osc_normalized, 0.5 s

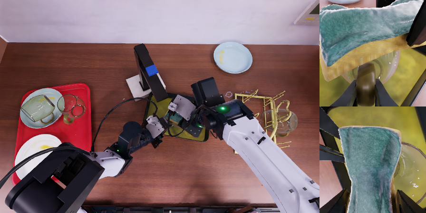R 324 -85 121, 20 31 -93, 87 -49 2, 45. L 322 -29 66, 53 -77 -35, -83 -56 1, 17. Camera 149 -1 707, 36 1 -93, 2 -100 0

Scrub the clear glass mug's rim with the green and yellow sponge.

[-0.007, 0.008, -0.001, -0.004, -0.001, 0.000, 1.00, 0.000, 0.000, 0.000, 0.002, -0.004, -0.002, 1.00]
